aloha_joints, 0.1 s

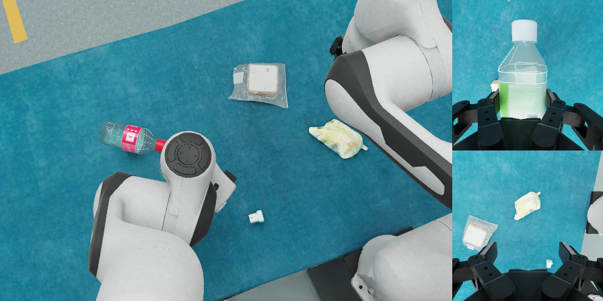R joints 0 -40 0 -154 1 112 45, 321 -246 301, -4 1 -100, -100 0 4, 85. L joints -16 -15 -13 -166 6 158 74, 332 83 131, 15 3 -99, -45 89 -5, 54. Camera 60 100 1191, 27 -10 -96, -39 -92 -1
[-0.282, -0.265, -0.234, -2.905, 0.106, 2.764, 1.284, 0.64, 0.000, -0.702, 0.005, -2.690, 0.014, 1.948, 0.788, 1.00]

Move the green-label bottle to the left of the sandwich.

[-0.324, -0.341, -0.059, -2.965, 0.056, 2.731, 1.610, 0.17, 0.000, -0.702, 0.005, -2.690, 0.014, 1.948, 0.788, 1.00]
